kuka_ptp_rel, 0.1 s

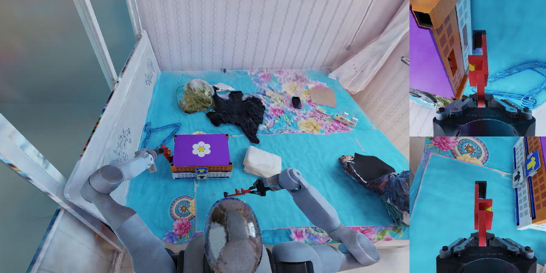R joints -35 23 9 117 5 -24 -73, 412 -194 175, 23 47 -85, 95 8 30, 12. L joints -61 -50 131 -80 30 3 -3, 732 335 190, 78 -17 -60, -1 96 -28, 12. Camera -120 66 1236, 67 -1 -74, -2 -100 0

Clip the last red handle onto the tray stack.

R: PTP_REL {A1 8.10, A2 1.11, A3 -5.09, A4 -1.98, A5 -2.86, A6 1.84, A7 -2.82}
R: GRIP(0.0)
L: GRIP(0.0)
